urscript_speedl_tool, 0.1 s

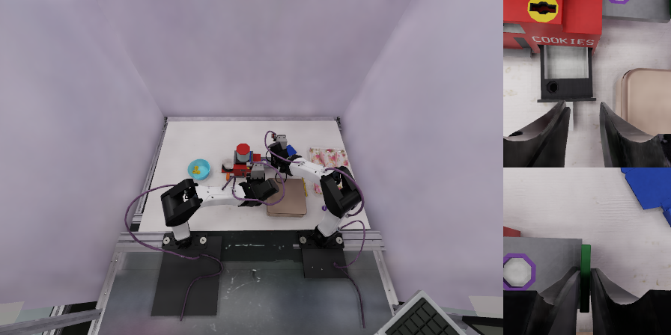R 138 858 555, 3 67 75, 100 -3 -2, 8. L 32 850 418, 4 54 84, 100 -8 1, 30. Camera 945, 1 86 51, 100 -1 0

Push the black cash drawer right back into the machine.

speedl(in_tool([0.000, 0.000, 0.000, 0.00, 0.00, 0.00]), a=5) # right
rq_move(255) # right
speedl(in_tool([-0.052, -0.026, 0.013, 0.07, -0.06, 0.13]), a=5) # left
rq_move(146) # left
